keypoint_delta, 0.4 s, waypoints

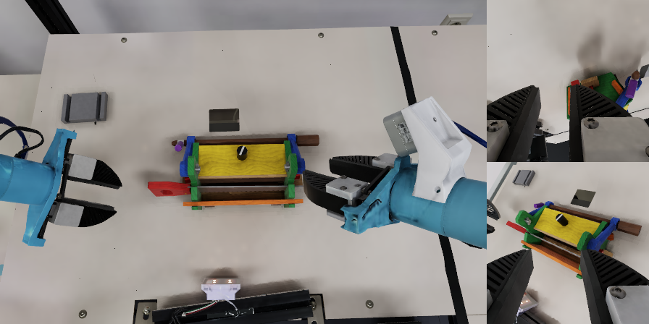R 107 416 136, -62 65 44, 77 42 47, 46. L -213 535 134, 58 81 4, 22 -21 95, 28. Camera 619, 0 94 34, 100 0 0

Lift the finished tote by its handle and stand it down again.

R509530535496475520479508466 L507484484491514485435530492
